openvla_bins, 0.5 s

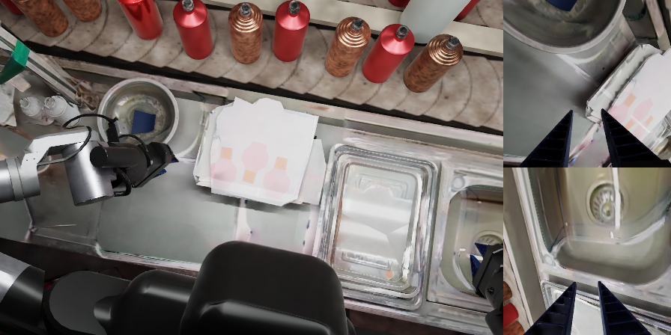R 517 194 963, 20 -27 94, -21 93 31, 30. L -193 -6 976, 30 -5 95, 75 -60 -27, 40. Camera 1076, 0 -20 -98

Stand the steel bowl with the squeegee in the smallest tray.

128 128 128 128 128 128 73 74 114 132 125 121 100 99
